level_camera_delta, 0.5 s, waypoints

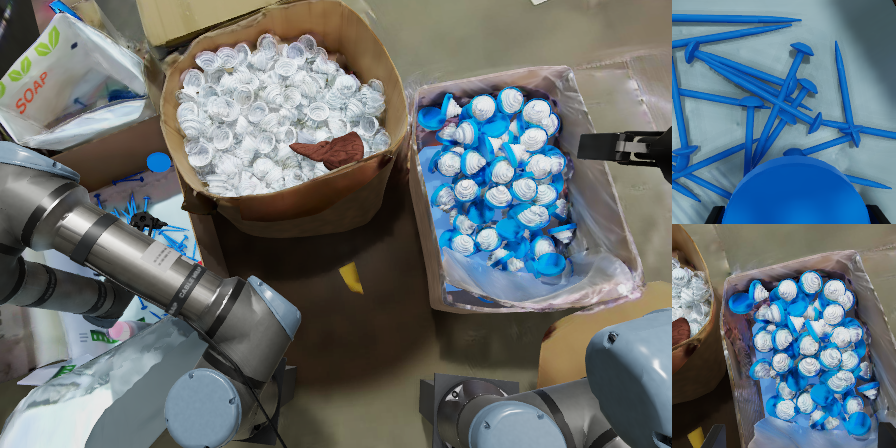R 322 454 229, 5 88 47, 99 0 -10, 88. L -599 1202 269, 0 100 0, 98 0 -22, 78. Camera 1310, -5 95 30, 100 5 0

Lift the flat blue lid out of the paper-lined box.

L593299504483506471481
